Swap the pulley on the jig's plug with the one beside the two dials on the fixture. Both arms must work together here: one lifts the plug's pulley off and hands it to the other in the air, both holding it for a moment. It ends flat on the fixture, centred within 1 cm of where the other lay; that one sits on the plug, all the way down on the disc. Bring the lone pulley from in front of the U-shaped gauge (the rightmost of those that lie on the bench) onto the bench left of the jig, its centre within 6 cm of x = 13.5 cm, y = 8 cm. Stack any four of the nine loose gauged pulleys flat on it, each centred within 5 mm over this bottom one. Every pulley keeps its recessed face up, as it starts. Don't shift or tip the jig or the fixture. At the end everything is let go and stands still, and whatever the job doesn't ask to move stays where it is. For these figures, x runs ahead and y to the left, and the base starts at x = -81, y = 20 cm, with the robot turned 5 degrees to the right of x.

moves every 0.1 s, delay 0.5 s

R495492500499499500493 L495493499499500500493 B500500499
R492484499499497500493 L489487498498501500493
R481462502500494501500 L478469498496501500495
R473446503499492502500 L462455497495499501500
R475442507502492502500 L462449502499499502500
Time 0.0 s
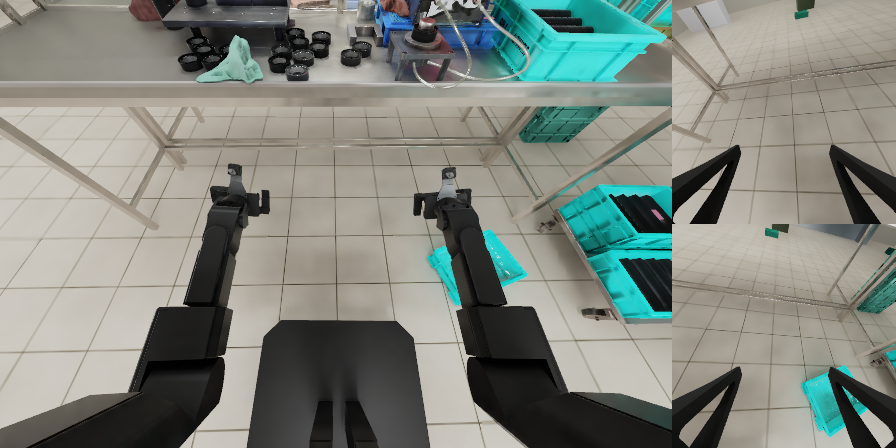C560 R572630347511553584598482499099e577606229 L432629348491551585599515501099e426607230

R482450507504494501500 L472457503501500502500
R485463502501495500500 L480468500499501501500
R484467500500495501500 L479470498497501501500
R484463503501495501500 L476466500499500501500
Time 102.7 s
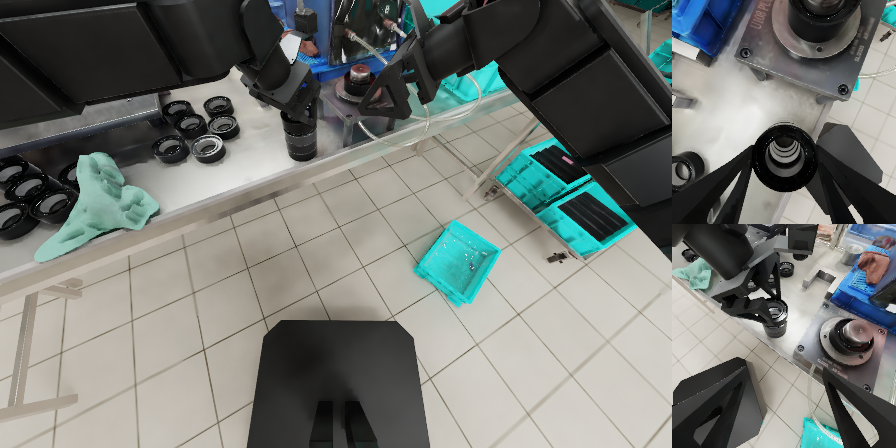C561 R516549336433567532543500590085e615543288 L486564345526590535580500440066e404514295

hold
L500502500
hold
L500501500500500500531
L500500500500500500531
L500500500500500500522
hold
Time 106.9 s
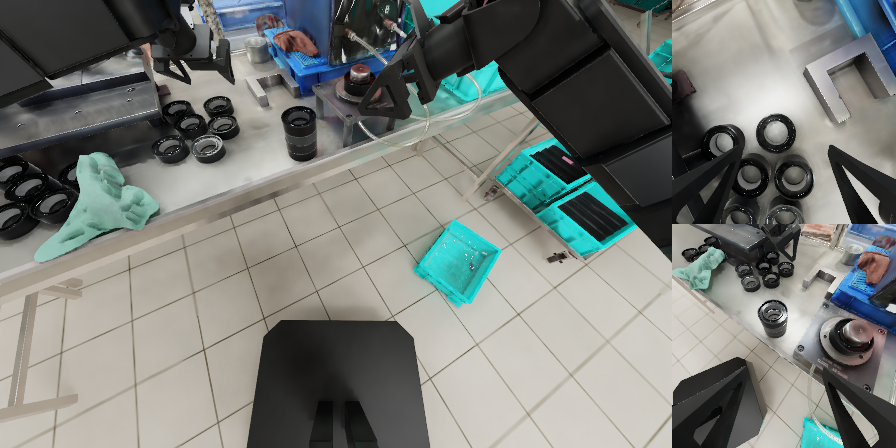C561 R516549336433567532543500590085e615543288 L432567378499590544600500503089e398514290

L498506501
L499507500
L501508499
L501507500
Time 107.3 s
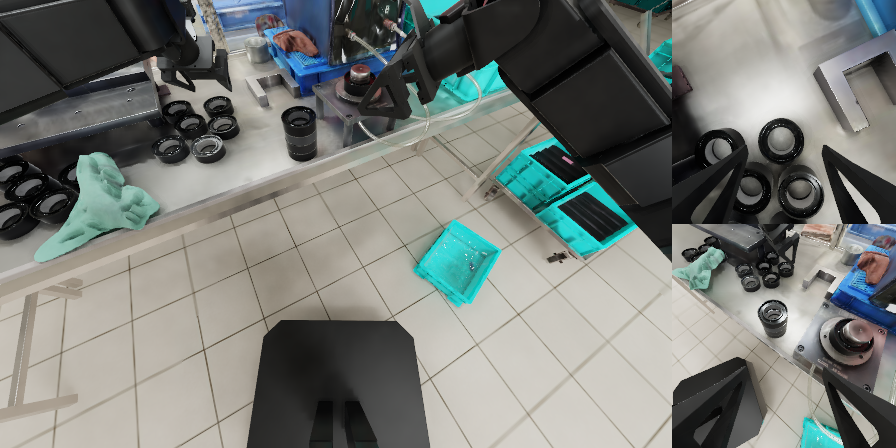C561 R516549336433567532543500590085e615543288 L430572379498590543600500505082e399516290

L501504500
hold
hold
hold
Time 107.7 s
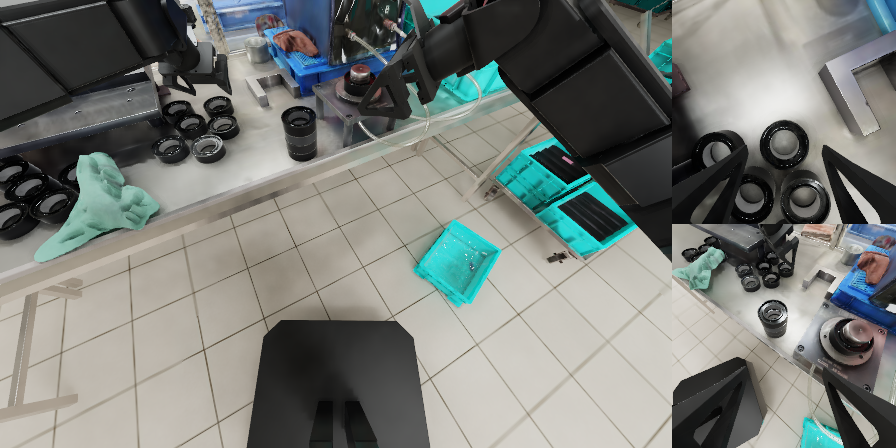C561 R516549336433567532543500590085e615543288 L429574380498590543600500505082e399518290

L500502500
L500504500
L499509500
L500512500
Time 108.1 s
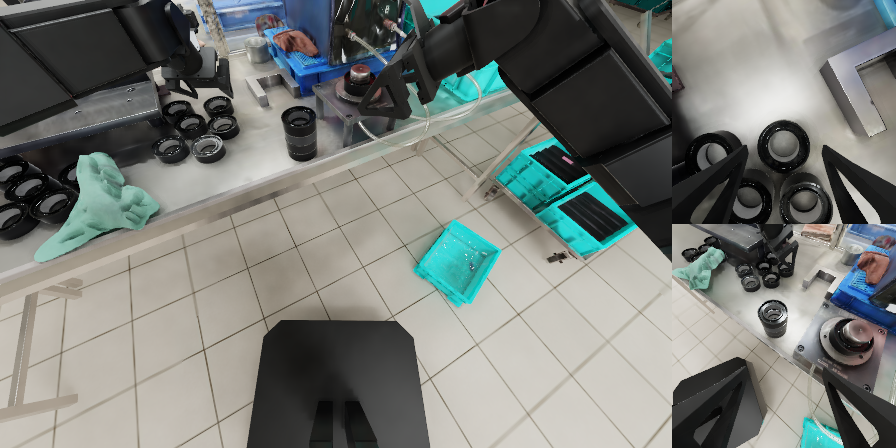C561 R516549336433567532543500590085e615543288 L429576380498590543600500505082e399518291

L499514500
L499514500
L499510500
L499506500
L500502500
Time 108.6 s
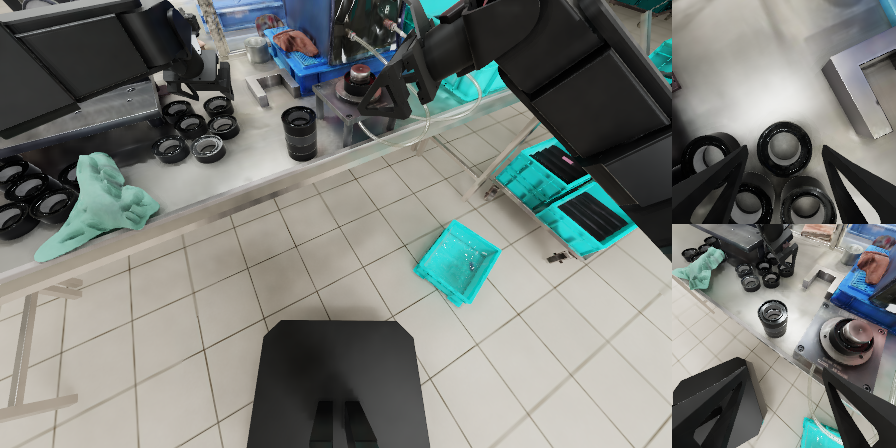C561 R516549336433567532543500590085e615543288 L429578380497590543600500505082e399519291

hold
L501500499500499500473
L501501499500499500472
L502501499499500499485
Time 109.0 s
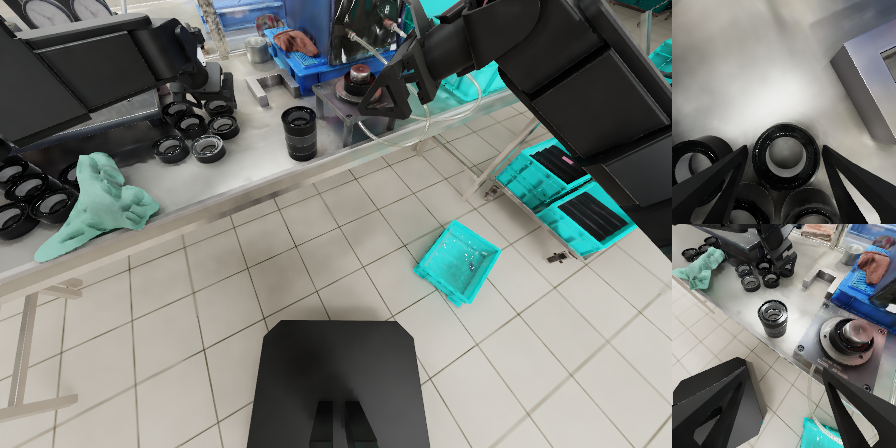C561 R516549336433567532543500590085e615543288 L428583380497590543600501505082e400522291

L502501499499500499489
L501501500500500500489
L501501500500500500489
L501495499
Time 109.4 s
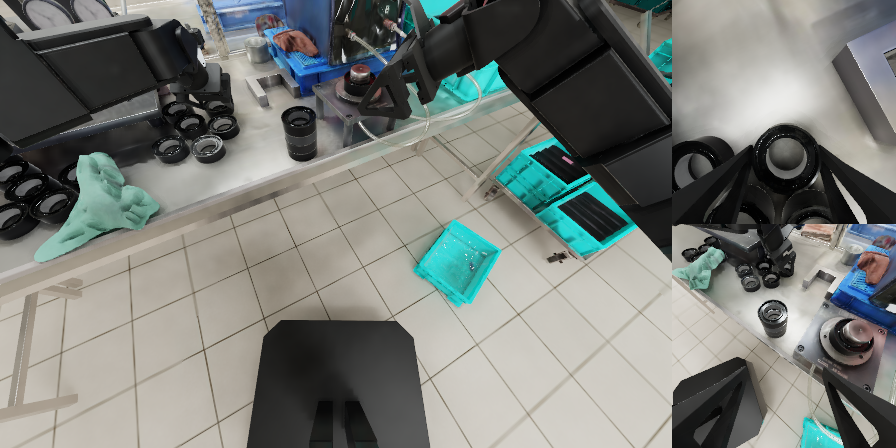C561 R516549336433567532543500590085e615543288 L428583380497590543600501506068e400522291

L501489499
L503475499
L504462499501502500490
L515452496503506500490
L523452490503509500490
L525462484503511500490e490490491
L524469483503510500490e491494491
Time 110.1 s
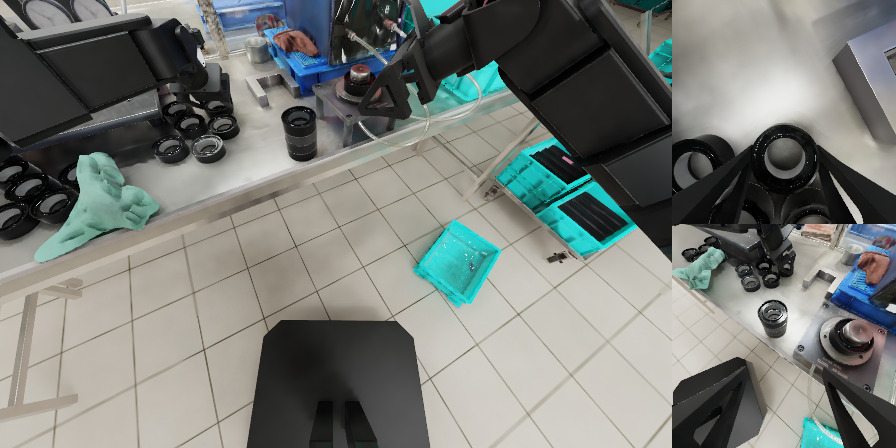C561 R516549336433567532543500590085e615543288 L428583379497591541600500507066e400521291

L525474483503509498490
L525477482502510500490
L525473483502510500490
L524469485503510500490
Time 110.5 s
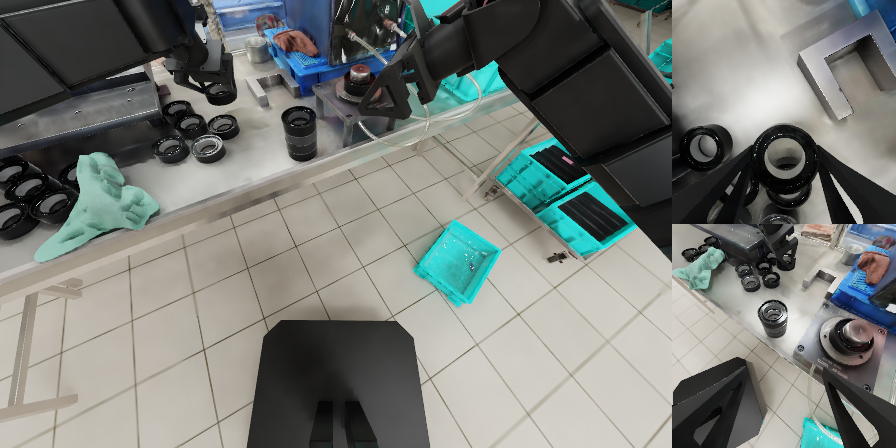C561 R516549336433567532543500590085e615543288 L437570376500592540600501497066e399516291

L525470484503510500490
L527472482503510499490
L528472482503510499490
L526474480503511499490
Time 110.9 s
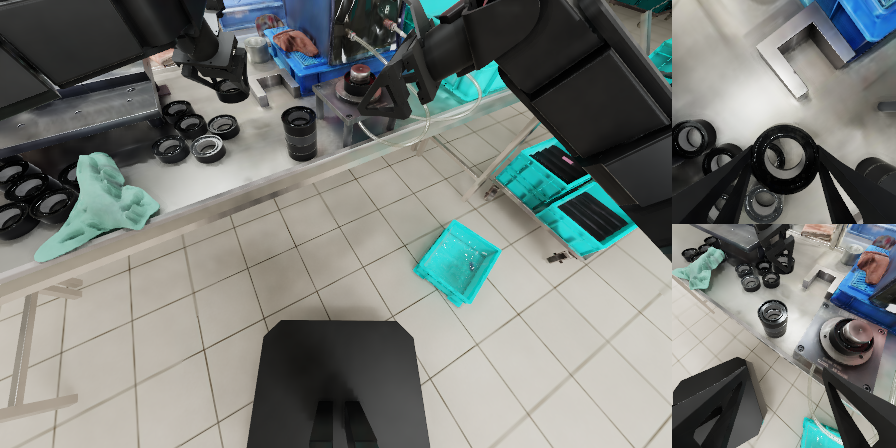C561 R516549336433567532543500590085e615543288 L448565368506592539599500484066e398515290

L526476477503511499490
L525479476503511500490
L524482473503511500490e498484496
L522484470503511499490e497484495
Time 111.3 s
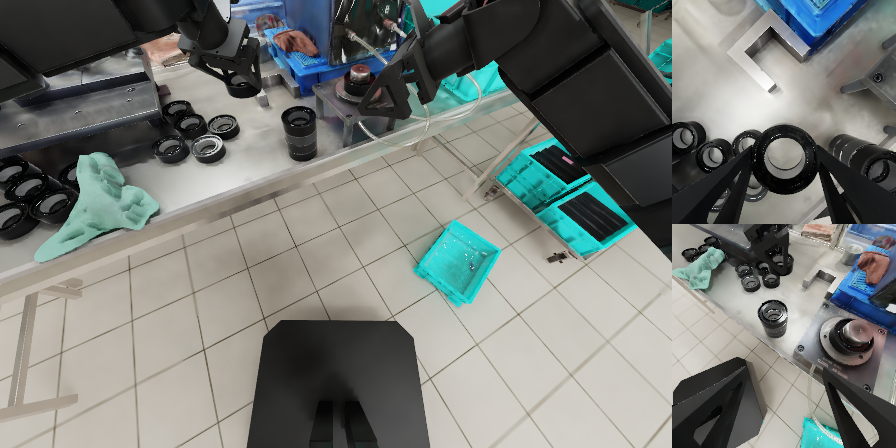C561 R516549336433567532543500590085e615543288 L458559362511592538596500471066e398512289

L519486469504512501490
L518494471502510500490
L514497478502508500490
L512497483502507500490
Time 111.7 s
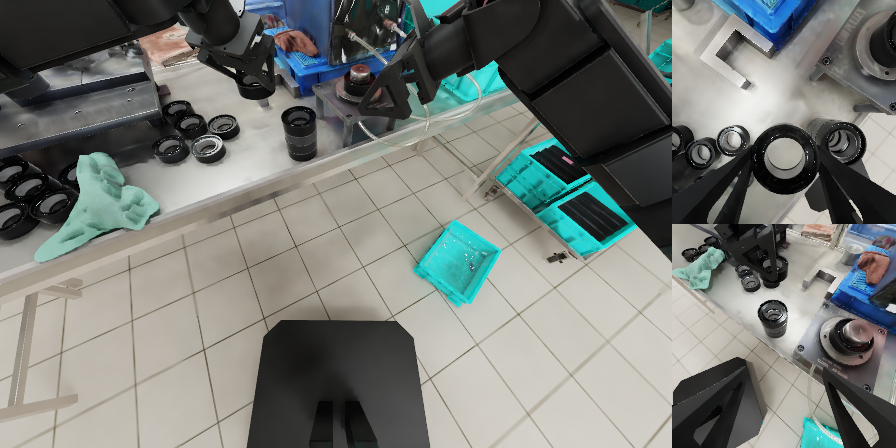C561 R516549336433567532543500590085e615543288 L468554352517592536591499459066e398510289

L507497489501504500490
L505501497
L505504502501501500490e504493503
L506506502e506494504
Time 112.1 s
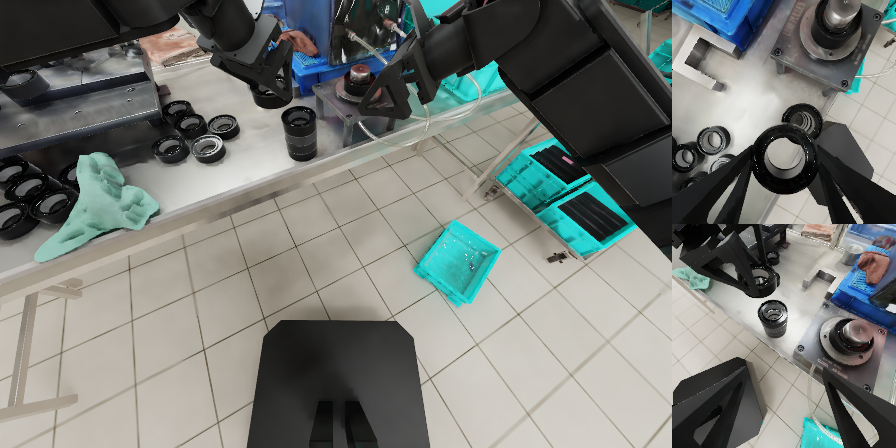C561 R516549336433567532543500590085e615543288 L477552342523591535584499446066e398507289

L503502503501501502490
L504496506
L502497509
L501498509
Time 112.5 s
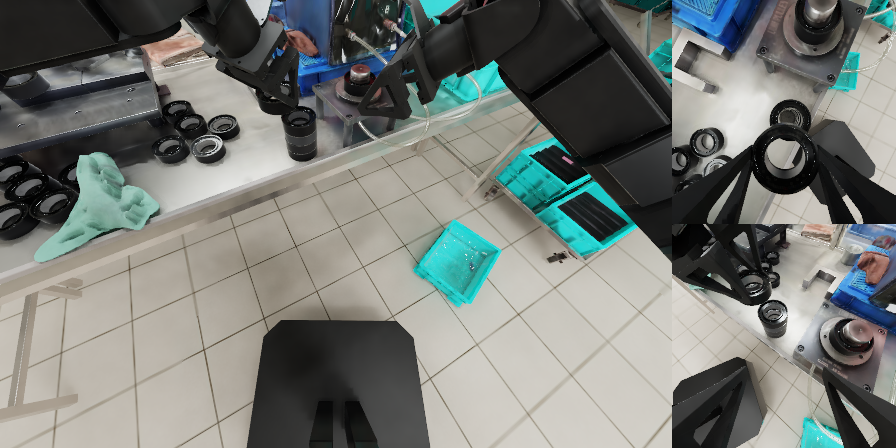C561 R516549336433567532543500590085e615543288 L480553339525591534582499442066e398507289

L500500509
L500499507
L499498504
L498497503
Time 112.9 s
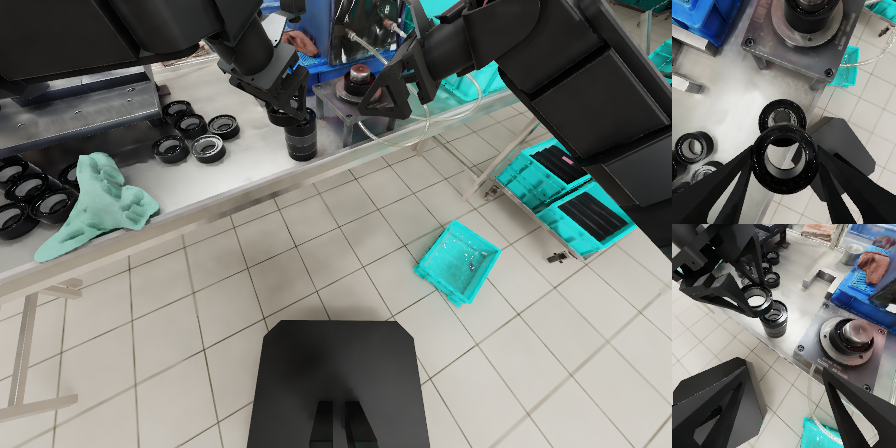C561 R516549336433567532543500590085e615543288 L482557338525591532580499440066e400507291

L498496503
L498496503
L498496503
L498496503
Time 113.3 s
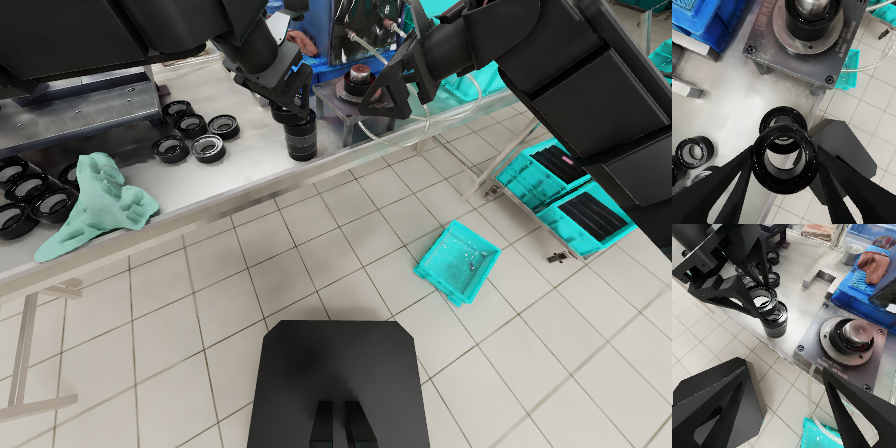C561 R516549336433567532543500590085e615543288 L483557340525591533580500441066e402508292

L498498502
L499498502
L499498501
L499498501
L499498501
L499498501
L500498501
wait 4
L501501501
L502502503
L504505505
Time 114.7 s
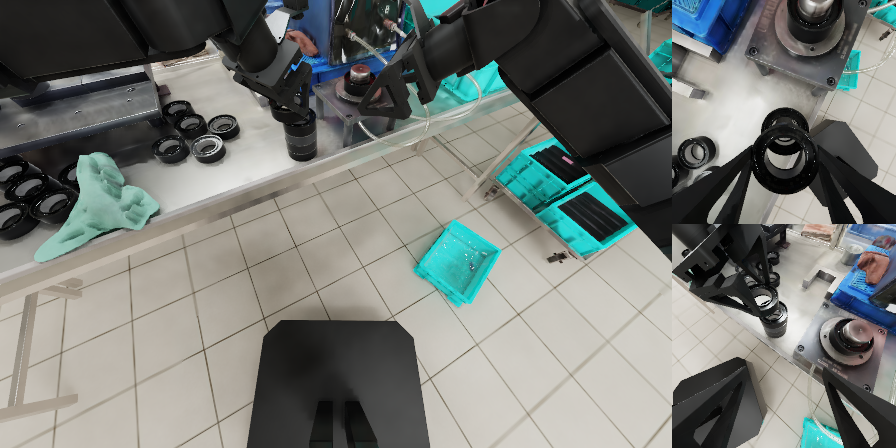C561 R516549336433567532543500590085e615543288 L483557341525591534581500441066e402508292

L506507505
L508508503
L506507501
L505509500
L505511500
L506512500
L505511498
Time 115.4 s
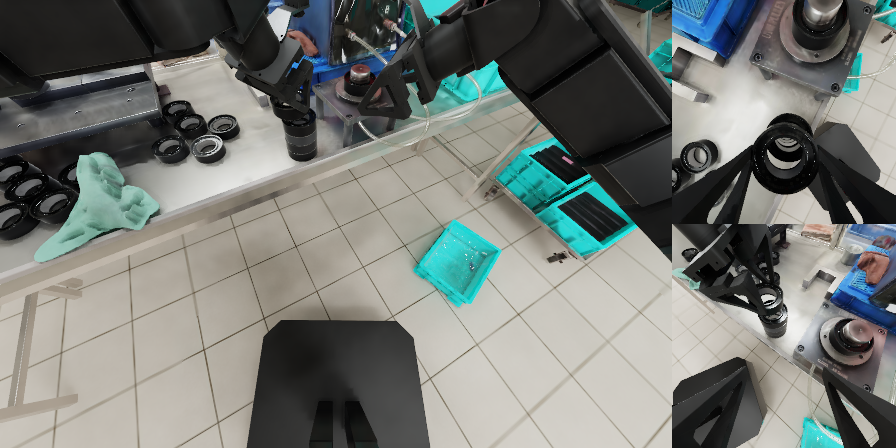C561 R516549336433567532543500590085e615543288 L483557343524590536581501442066e403508293

L504509497
L503507497
L503506497
L503506497
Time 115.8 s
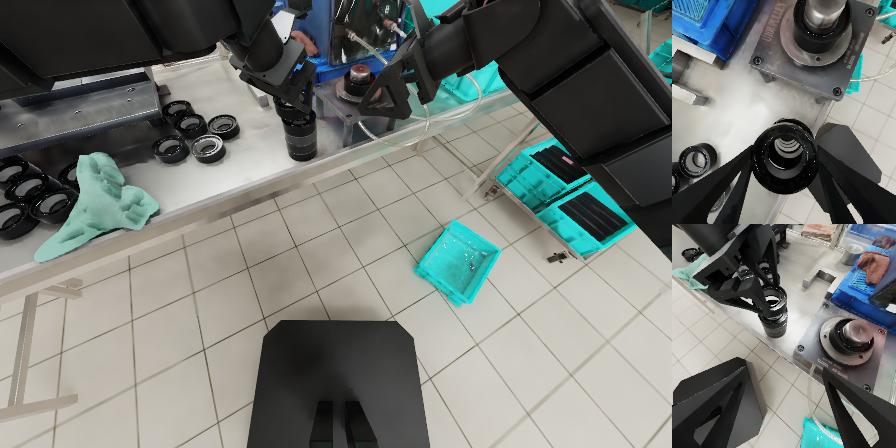C561 R516549336433567532543500590085e615543288 L484558345524590536581501442066e404508294

L503506497
L503506497
L503504498
L502501499
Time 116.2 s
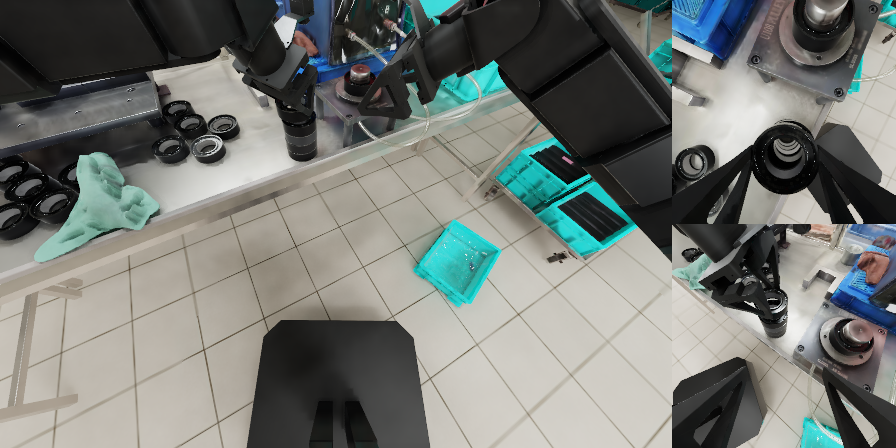C561 R516549336433567532543500590085e615543288 L484559345524590536581501442066e404509294

hold
hold
hold
hold
hold
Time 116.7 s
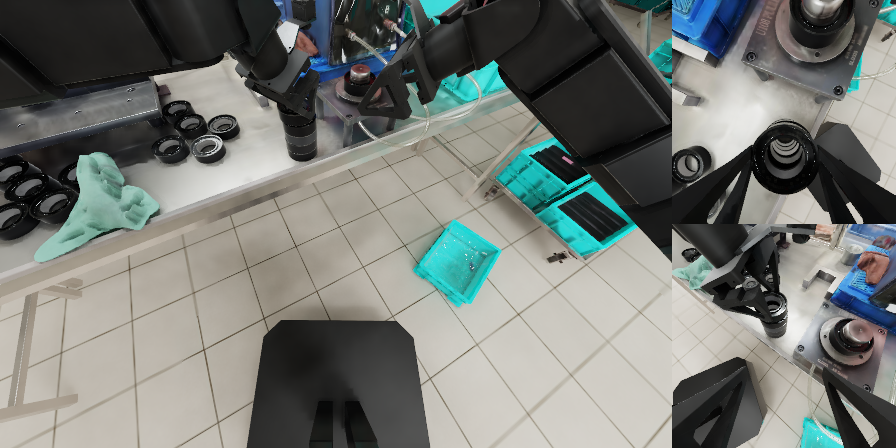C561 R516549336433567532543500590085e615543288 L485561344525591535581501441066e404510295

L500501499
L500502499
hold
L500501500
L500501500500501500531
L500501500500500500531
L499500500500499500522
L500501500500500500505
hold
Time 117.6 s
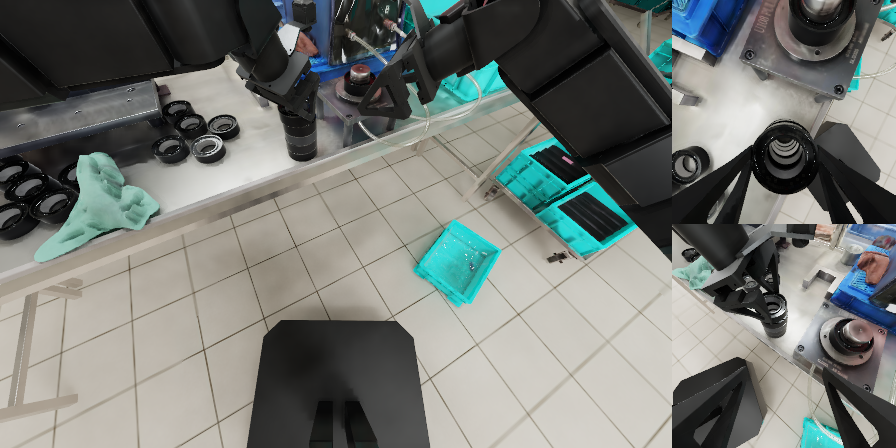C561 R516549336433567532543500590085e615543288 L485561344525591534581500441066e404510295

hold
hold
L500494500
L500489500
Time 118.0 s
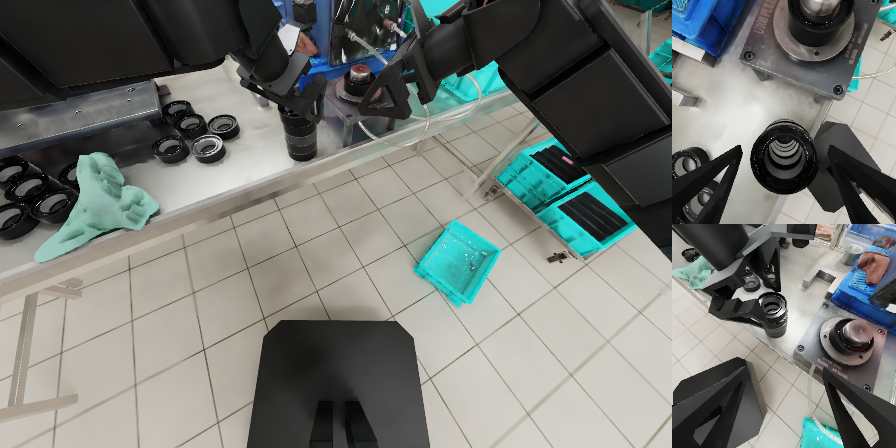C561 R516549336433567532543500590085e615543288 L485561344525591534581500441095e404510295

L500474500
L500462500
L494458494503500499500
L488463484
L483478475501501499496
L481485477
L485491478
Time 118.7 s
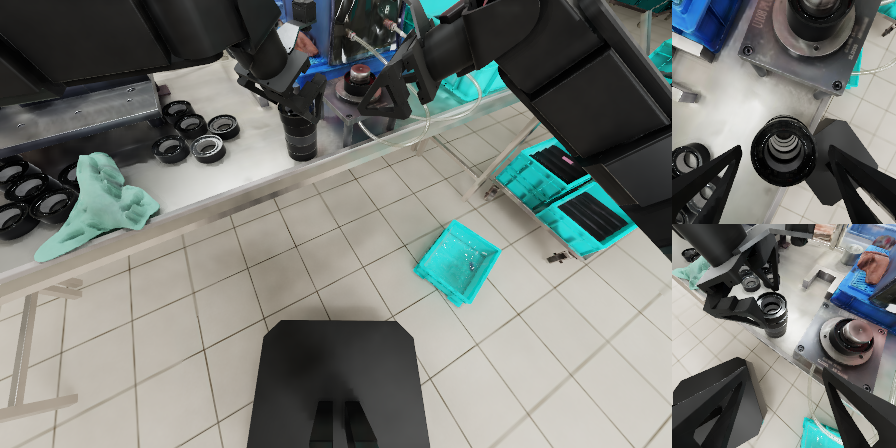C561 R516549336433567532543500590085e615543288 L485559343523592532581500441096e404508294

L489491482
L491490485e489488486
L492491489e492486488
L491492492
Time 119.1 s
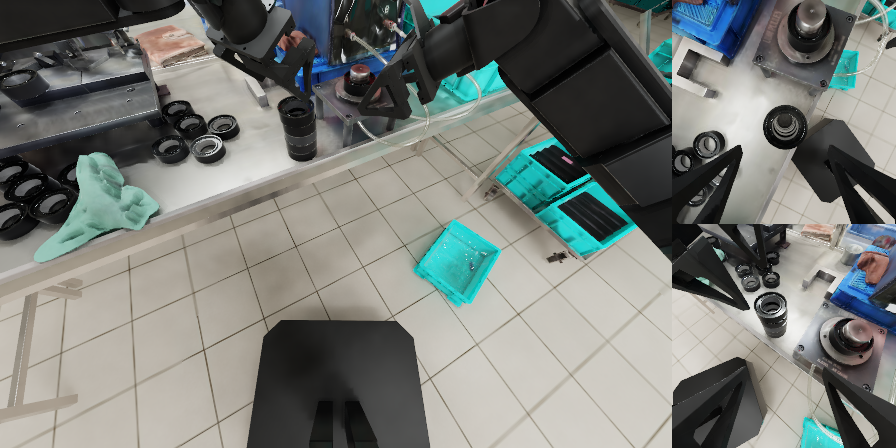C561 R516549336433567532543500590085e615543288 L481549338524591533581500441094e400503290

L493496490
L493496490
L493495490
L492494490
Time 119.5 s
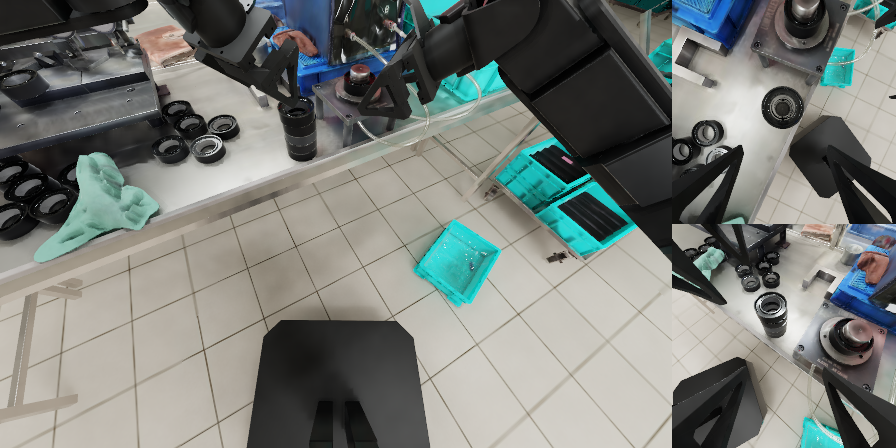C561 R516549336433567532543500590085e615543288 L477547333526591533580499440092e395502285

L494494492
L496495495
L497495496e498491495
L497495496e498491495
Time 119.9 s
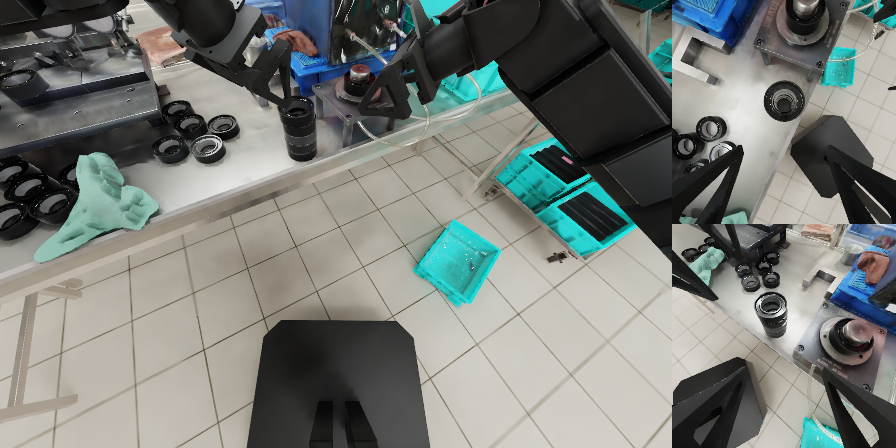C561 R516549336433567532543500590085e615543288 L476546331525591534580500441092e393500283

L496494498
L497496497
L498497498
L499497498
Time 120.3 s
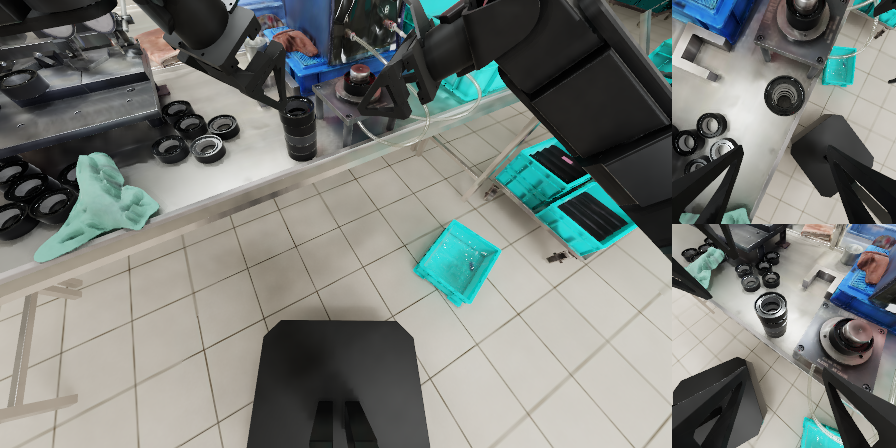C561 R516549336433567532543500590085e615543288 L475546329525591534580500441092e392500282

L500498500
hold
hold
hold
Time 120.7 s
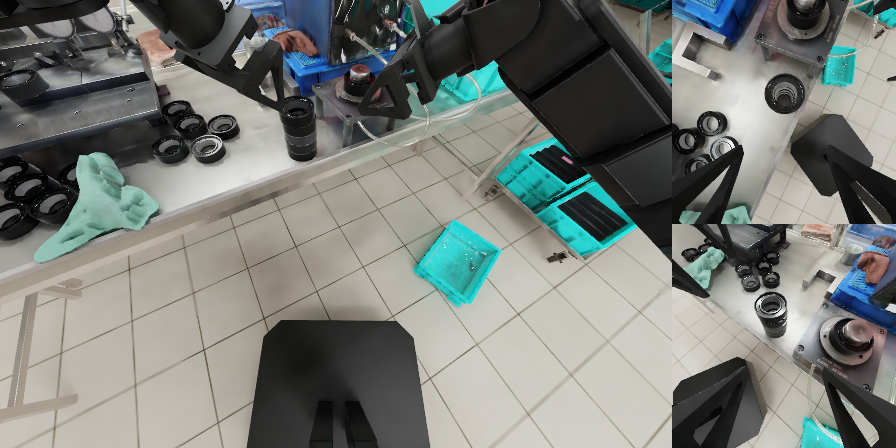C561 R516549336433567532543500590085e615543288 L474546328525591534580500441092e392499281

hold
hold
hold
hold
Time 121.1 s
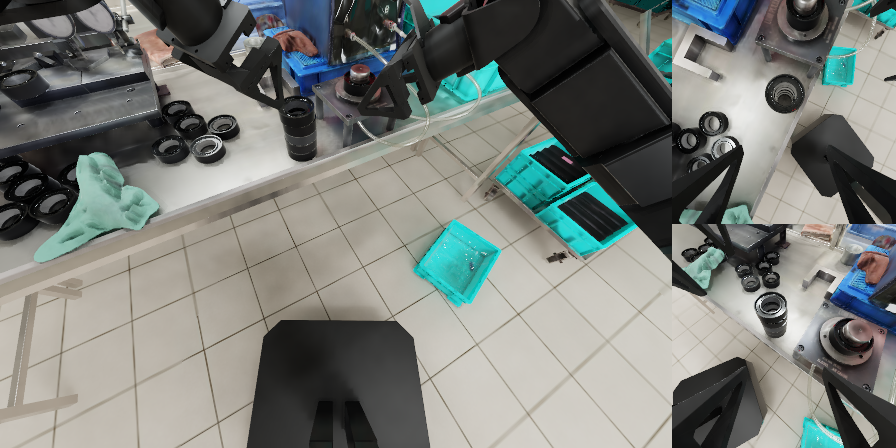C561 R516549336433567532543500590085e615543288 L474545328525590534580500441092e392498280

hold
hold
hold
hold
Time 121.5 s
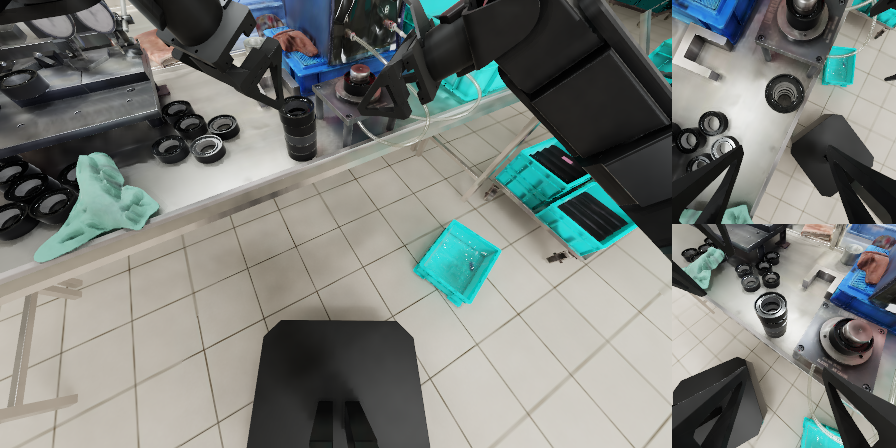C561 R516549336433567532543500590085e615543288 L474545328525590534580500441092e392498280

hold
hold
hold
hold
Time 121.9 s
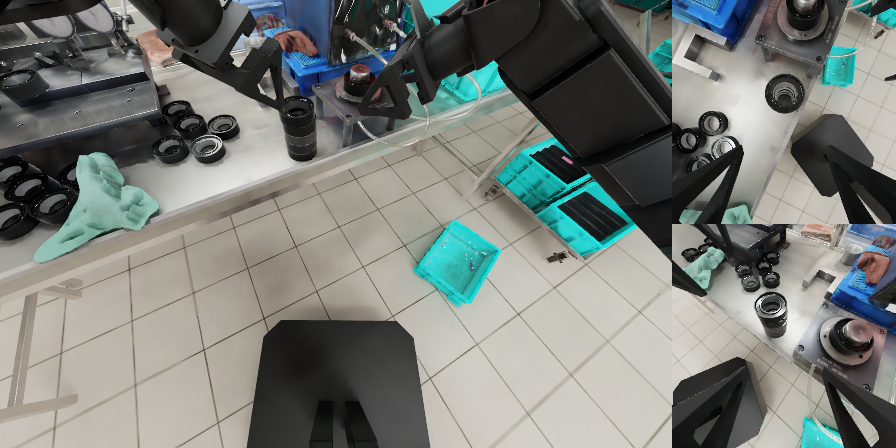C561 R516549336433567532543500590085e615543288 L474545328525590534580500441092e392498280

done
